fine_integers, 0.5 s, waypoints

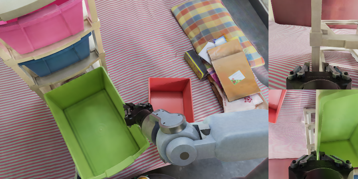R 366 26 524, 62 32 -71, -33 93 13, 8. L 484 317 132, 88 34 -35, 36 -93 -1, 33. Camera 106 45 1241, 40 -7 -91, -19 -98 0
36583,2578,52420,-3428,23643,3183,776,48397,31690,13169,-23762,-4340,-16534,3311

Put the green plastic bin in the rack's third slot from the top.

37998,3012,52368,-3392,23679,3164,0,48392,31678,13162,-23769,-4327,-16528,3410
